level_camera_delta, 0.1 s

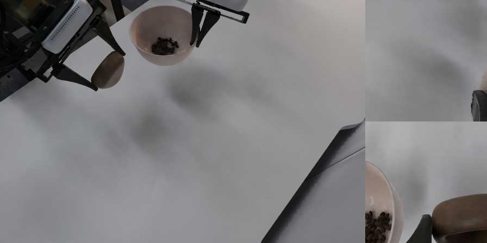R -147 374 305, 63 75 -20, -61 32 -73, 76. L 28 392 395, -30 81 -51, -95 -22 21, 4. Camera 545, 0 89 46, 100 0 0

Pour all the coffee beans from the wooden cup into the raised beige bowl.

R499513506513507514459 L491514500502503502496
